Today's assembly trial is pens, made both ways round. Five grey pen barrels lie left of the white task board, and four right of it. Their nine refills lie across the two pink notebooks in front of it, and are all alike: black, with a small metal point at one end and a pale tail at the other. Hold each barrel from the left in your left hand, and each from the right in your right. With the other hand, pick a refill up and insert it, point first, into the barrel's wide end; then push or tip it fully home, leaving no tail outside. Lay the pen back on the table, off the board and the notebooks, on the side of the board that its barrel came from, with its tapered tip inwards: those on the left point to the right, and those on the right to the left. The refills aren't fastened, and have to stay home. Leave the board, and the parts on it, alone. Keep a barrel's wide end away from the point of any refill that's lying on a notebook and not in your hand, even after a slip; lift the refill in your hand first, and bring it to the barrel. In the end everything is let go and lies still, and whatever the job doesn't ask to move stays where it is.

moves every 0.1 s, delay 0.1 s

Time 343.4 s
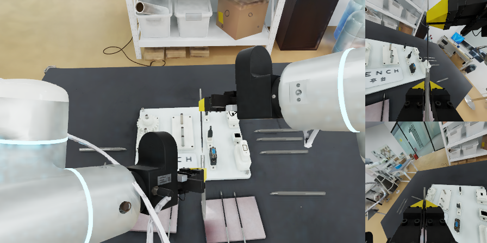C549 R510592340435558549576549543003e656531269 L511614315564558550577450460008e378516267

R500504495
R500503496
R500503495
R499504495
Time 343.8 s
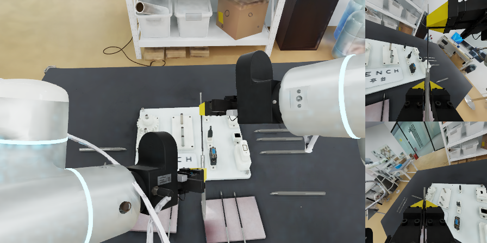C549 R510593339435558549576549543003e657532269 L511614315564558550577450460008e378516267

R499505494
R500503495
R500501497
hold
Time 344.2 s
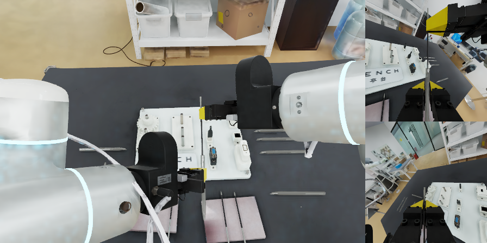C549 R510594337435558548576549543003e658533269 L511614315564558550577450460008e378516267

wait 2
R500506492
R501512486
R500518478
R500521475
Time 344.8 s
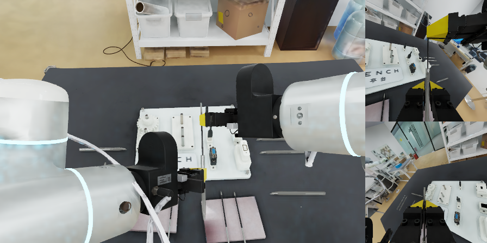C549 R510598333435558549576549543002e659536269 L511614315564558550577450460008e378516267

R500520475
R500517478
R500509488
R499503495
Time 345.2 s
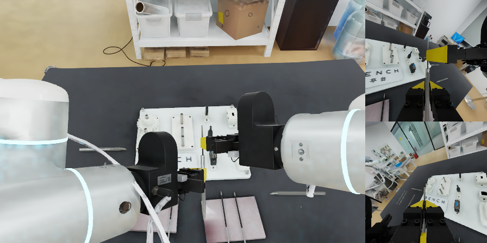C549 R510604325435558548576549543003e662541268 L511614315564558550577450460008e378516267

hold
hold
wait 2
R500500500500500500514
R500500500500500500512
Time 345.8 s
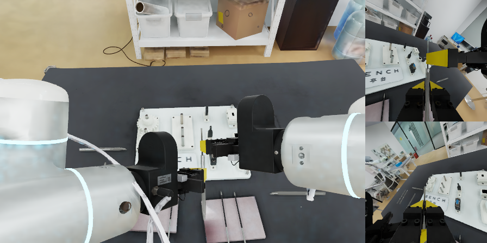C549 R510604325435558548576549543006e663540268 L511614315564558550577450460008e378516267

R506497495499500499507
R511493491498500498500
R515498483495501491500 L491500501499498500494
R517505478492502485500 L482501502498496500494
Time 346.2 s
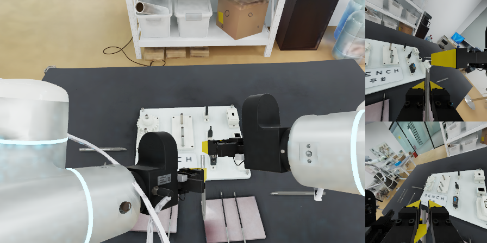C549 R514604324438564546579548539013e661534264 L511614315564559550577450460008e377516265

R512514472492497479500 L465503512492481500494
R507520470491493477500 L453505520486468499494
R502522470492482477500 L455500521484461496494
R499519470494471479500 L458500523483456494494
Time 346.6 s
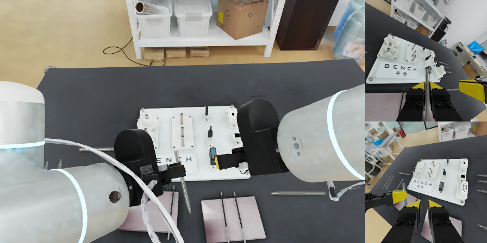C549 R520612315458585530586526545013e654517258 L494618322542568560583445505008e373513259

R498516475497464482500e482489505 L461499525484457493494
R496513477499457484500 L462498527485458491494
R495510482500453488500 L456501534484459491494
R494507487501452490500 L453501538484461491494
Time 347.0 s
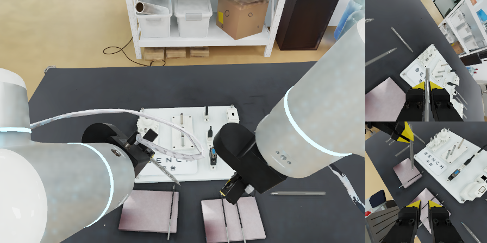C549 R522622306471596505548509587013e647514261 L478620332512581558554446565008e371511254

R496507491502451492500 L445504543482464492494
R495507492503451493500 L441507544481468493494
R497508493503451494500 L436508547478474495494
R497509492503450495500 L436509547474480496494
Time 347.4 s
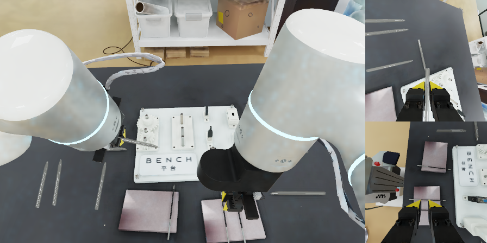C549 R524626302486599493475504597013e643517268 L458622346500594534516467593008e369514256

R498509493504451496500 L443519544476484497494
R499509493505451496500e486501510 L451529539479489498494
R499510492505450497500e488500508 L468545525485494498494
R501512492506450497500 L478554519491495499494
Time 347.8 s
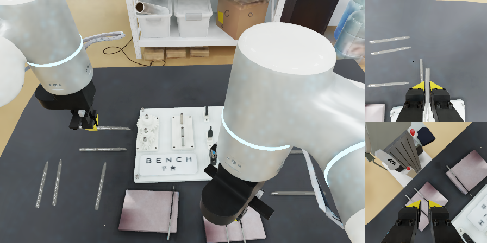C549 R524630300497600493415501553013e639519273 L440631359500600505500495600008e367521263

R502515491505456498500 L489549506495498500494
R502516490504462499500 L495537502
R502515493503476500500 L498520500
R502514494501487500500 L498512501
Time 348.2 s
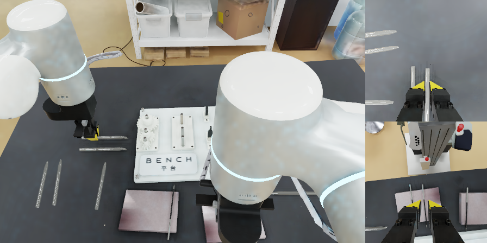C549 R524634298500600501400500501013e638521275 L438646361500600501499499600008e368528269

R503510497500494500500 L498505501
R502505498 L498502501
R501502500 L497501501
L497501501
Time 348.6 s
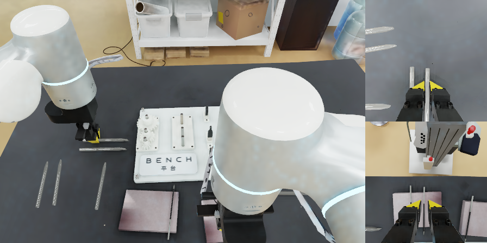C549 R524637297500600501400500496013e638522276 L438647361500600500499500600008e368529270

L497501501
L498500501
hold
hold
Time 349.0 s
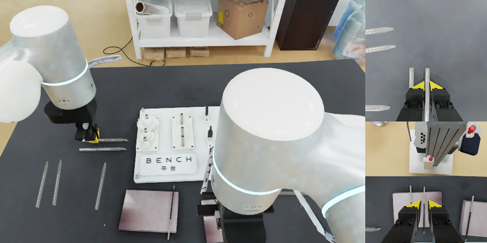C549 R524637297500600501400500496013e638522276 L437647361500600500499500600008e368529270

hold
L500500500499500500517
L500500500499500500517
L501491500500502500512
L502482498500504500500
L504473493500522499500
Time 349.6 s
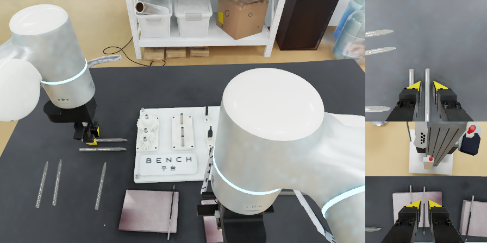C549 R524637297500600501400500496013e638522276 L437646360499600499501501600023e367528269

L506467489501539499500
L506476485501546499500
L506486482500550500500
L504495480499551500500
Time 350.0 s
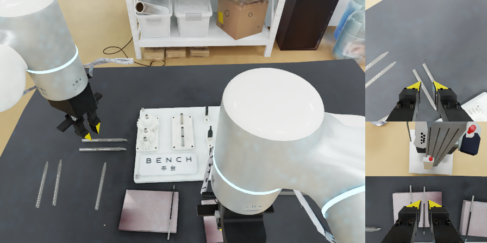C549 R524637297500600501400500496013e638522276 L439637356500600500564500577023e365524263

L505498480499551500500
L504499482500550500500
L505499482500551500500
L505499481500551500500
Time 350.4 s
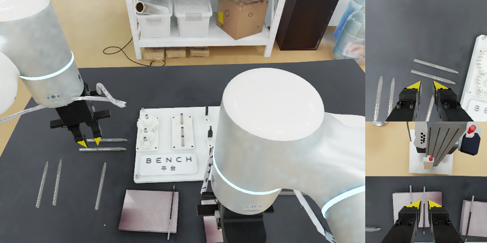C549 R524637297500600501400500496013e638522276 L441637348500600500600500508023e362524260

L505499482500551500500
L505499481499551500500
L506499482499551500500
L507498483500551500500
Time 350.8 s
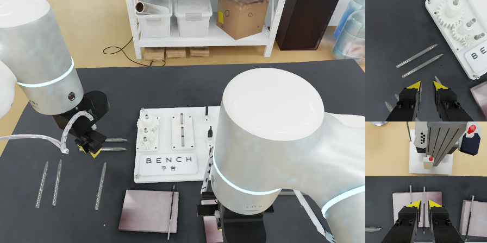C549 R524637297500600501400500496013e638522276 L442637341500600500576500434023e360525259

L507498482500551500500
L506499481500551500500
L506499482500551499500
L506499482500551500500
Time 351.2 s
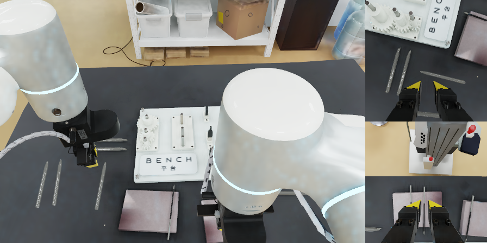C549 R524637297500600501400500496013e638522276 L444637334500600500507500400023e359525258

L506499482500551500500
L508498481500551500500
L507499481500551500500
L507500481500551500500
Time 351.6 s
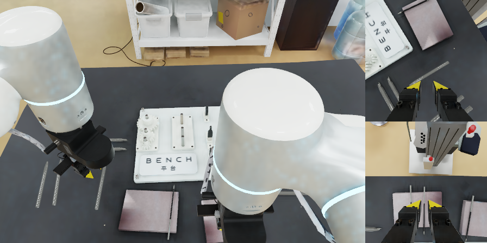C549 R524637297500600501400500496013e638522276 L446637328500600500434500425023e357526257

L507500481500551500500
L506502482500546500500
L505504484500540500500
L503507489499526500500
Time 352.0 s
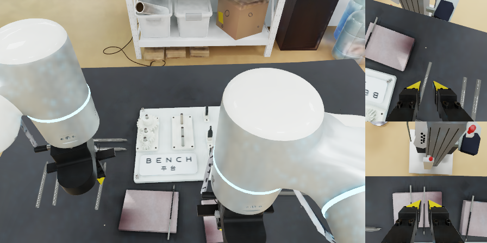C549 R524637297500600501400500496013e638522276 L448638321500600501401500485023e356526257

L503509493499514500500
L502506497500506500500
L502502497
hold
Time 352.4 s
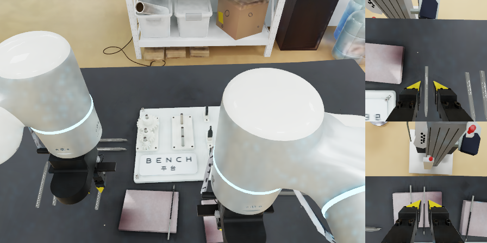C549 R524637297500600501400500496013e638522276 L449640320500600500400500497023e356527257

hold
hold
R501506500 L501505500
R501511500 L501511500
R503519499 L500518499
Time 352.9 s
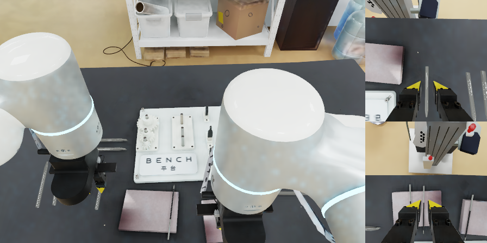C549 R524638298500600501400500496013e638523276 L449641320500600501400500497023e356528258

R502522498 L499522499
R503518497 L499517499
R502512497 L499511499
R501505499 L499505500
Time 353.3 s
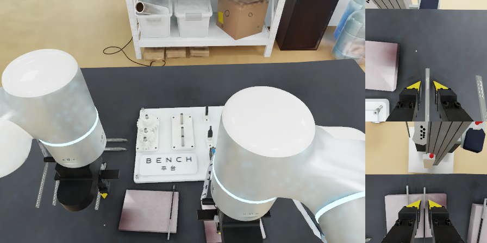C549 R525644298500600501400500496013e637525279 L449647320500600500400500497023e356531261

R500502499 L499503500
hold
hold
hold
R500501499499500500495 L499501500500499500478
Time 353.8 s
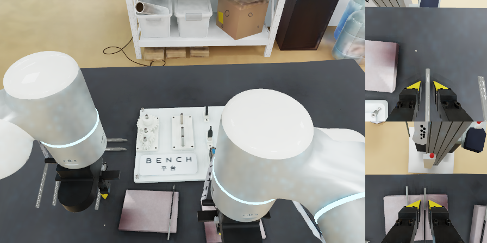C549 R525645297500600501400500496013e637525279 L449648320500600500400500497023e356531261

R500501499499500500495 L499500500500499500478
R500500500500500500495 L499500500500500500490
R501500500500500500495 L499500500500500500494
R501501500500500500495 L500500500500500500494
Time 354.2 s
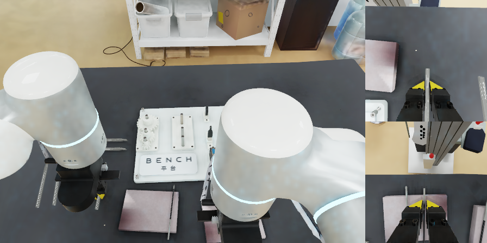C549 R525645297500600500400500496003e637525279 L449648320500600500400500496008e356531261

L500500500500500500494
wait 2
R501494500500502499505 L500494500500499500494
R501487500499503499500 L500487500500498500494
R498471505497516500500 L506474500498484500494
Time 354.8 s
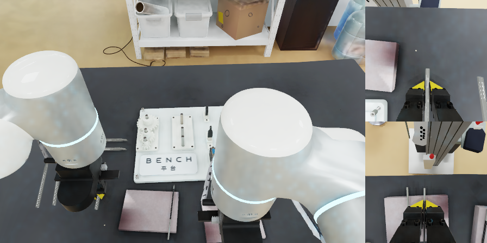C549 R526644296502600498400502498003e637524278 L449646319500600500400500495008e356530260

R494456512495529501500 L512463499497471500494
R489453520494540504500 L518465503497461499494
R487457523494548505500 L520472504496453499494
R491468523493550506500 L519482502495451498494
